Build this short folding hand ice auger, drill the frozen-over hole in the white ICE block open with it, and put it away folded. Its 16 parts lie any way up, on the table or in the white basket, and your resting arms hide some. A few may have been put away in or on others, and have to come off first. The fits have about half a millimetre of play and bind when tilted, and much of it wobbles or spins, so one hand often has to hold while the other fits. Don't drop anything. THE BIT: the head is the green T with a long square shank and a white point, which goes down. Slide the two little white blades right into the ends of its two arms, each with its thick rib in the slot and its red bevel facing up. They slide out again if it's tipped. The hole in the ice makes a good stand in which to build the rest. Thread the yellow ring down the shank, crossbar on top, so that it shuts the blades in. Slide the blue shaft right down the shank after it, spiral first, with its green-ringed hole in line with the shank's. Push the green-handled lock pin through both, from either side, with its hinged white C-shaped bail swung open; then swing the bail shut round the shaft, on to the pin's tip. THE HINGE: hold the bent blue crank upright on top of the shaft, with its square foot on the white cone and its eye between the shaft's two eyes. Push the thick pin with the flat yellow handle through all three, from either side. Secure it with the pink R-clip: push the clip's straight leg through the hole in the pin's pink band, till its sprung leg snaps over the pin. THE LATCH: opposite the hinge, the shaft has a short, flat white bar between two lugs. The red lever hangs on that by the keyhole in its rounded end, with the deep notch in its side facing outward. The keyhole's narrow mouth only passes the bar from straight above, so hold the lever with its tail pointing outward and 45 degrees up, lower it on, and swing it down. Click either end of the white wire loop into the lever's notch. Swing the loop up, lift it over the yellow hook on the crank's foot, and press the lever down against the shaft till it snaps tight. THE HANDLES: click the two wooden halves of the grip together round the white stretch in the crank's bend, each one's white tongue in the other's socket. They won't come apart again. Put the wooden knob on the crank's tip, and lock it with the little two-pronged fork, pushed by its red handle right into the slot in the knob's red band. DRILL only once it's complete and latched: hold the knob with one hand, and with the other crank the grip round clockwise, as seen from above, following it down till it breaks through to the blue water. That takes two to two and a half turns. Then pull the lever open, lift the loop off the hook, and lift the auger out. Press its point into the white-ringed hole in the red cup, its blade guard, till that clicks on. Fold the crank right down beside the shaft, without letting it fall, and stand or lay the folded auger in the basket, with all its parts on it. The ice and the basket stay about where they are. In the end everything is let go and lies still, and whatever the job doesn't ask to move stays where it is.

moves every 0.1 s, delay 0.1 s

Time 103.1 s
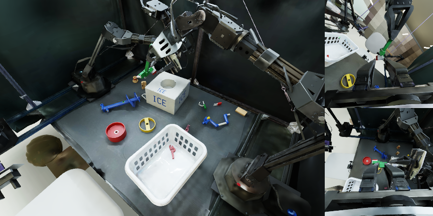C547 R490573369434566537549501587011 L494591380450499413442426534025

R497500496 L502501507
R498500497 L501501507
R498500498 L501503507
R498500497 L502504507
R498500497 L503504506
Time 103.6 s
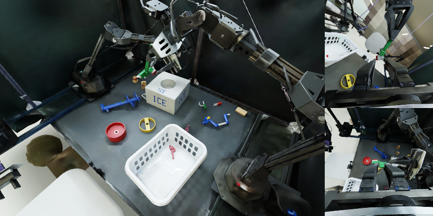C547 R490573369434566537549501587011 L494591380450499413442426534025

R499500498 L504504505
L504503506
L506502506
L505500506
L505500506
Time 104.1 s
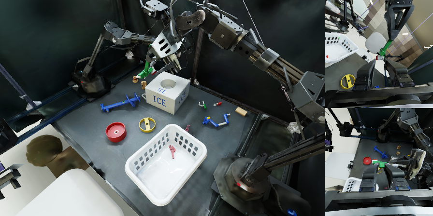C547 R490573368434566536549501587011 L494591379450499414442426534025

L504501507
L503501508
L502502508
L501503508
L502505508
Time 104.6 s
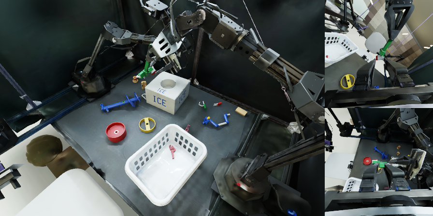C547 R490573368434566536549501587011 L494591379450499414442426534025

L502507507
L504507507
L505506507
L506504506
L507503505
L506502506
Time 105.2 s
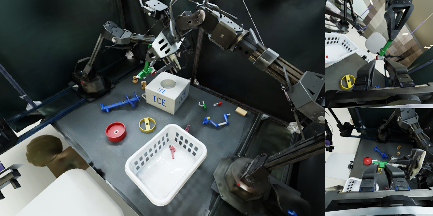C547 R490573368434566536549501587011 L493591379450500413442426534025

L506501506
R500502500 L505502507
R500502500 L504503507
R500503501 L504505507
R500502500 L503505507
R500502501 L504505506
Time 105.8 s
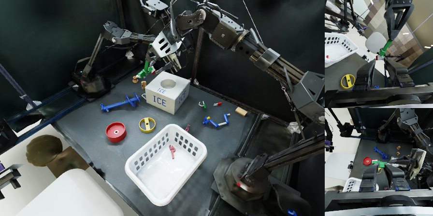C547 R490573368433565536549501587011 L494590379450500413442426533025

R500502500 L504505506
R500502500 L504505506
L504505506
L504505506
L504505506
L504505506
L504504506
L503503505
L504503505
L503503504
L502502503
L502502502
